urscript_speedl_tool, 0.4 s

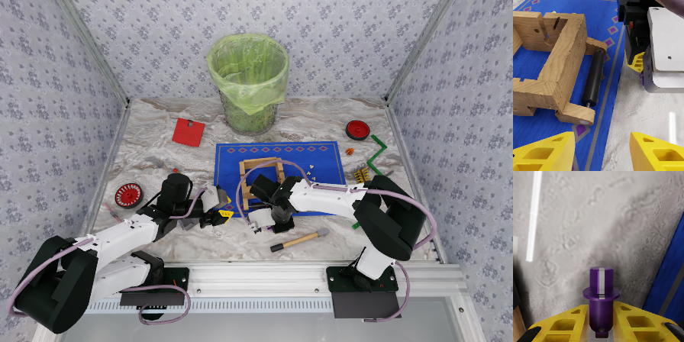R 60 826 278, -7 100 0, -25 -2 97, 14. L -92 756 309, 85 47 23, 26 1 -97, 35. Camera 853, -1 87 50, 100 1 0

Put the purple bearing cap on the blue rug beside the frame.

speedl(in_tool([0.001, 0.001, 0.002, 0.00, 0.00, 0.00]), a=5) # right
rq_move(255) # right
speedl(in_tool([0.000, 0.000, 0.000, 0.00, 0.00, 0.00]), a=5) # left
rq_move(158) # left
